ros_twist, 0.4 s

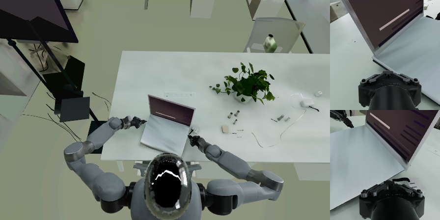R 484 -171 39, 66 44 -61, 65 -74 17, 0. L 599 159 45, 42 -67 -61, -90 -39 -19, 0. Camera -95 12 1377, 52 0 -86, 2 -100 1

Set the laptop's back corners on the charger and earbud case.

right_twist: {linear: {x: 0.006, y: -0.099, z: -0.001}, angular: {x: -0.01, y: 0.00, z: 0.09}}
right_gripper: {position: 0.000}
left_twist: {linear: {x: -0.038, y: -0.083, z: 0.003}, angular: {x: -0.02, y: 0.01, z: 0.07}}
left_gripper: {position: 0.000}
